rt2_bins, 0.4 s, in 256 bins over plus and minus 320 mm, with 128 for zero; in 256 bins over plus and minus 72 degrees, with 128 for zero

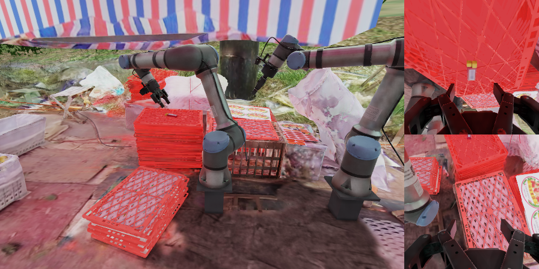R 334 115 547, 12 48 -87, 97 -24 0, 80. L 439 646 435, -10 -56 -82, 97 -24 5, 72. Camera -866 293 791, 92 8 -39, 9 -100 0

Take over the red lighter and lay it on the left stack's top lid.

0 128 128 128 128 128 128 23 128 129 133 128 128 128 22
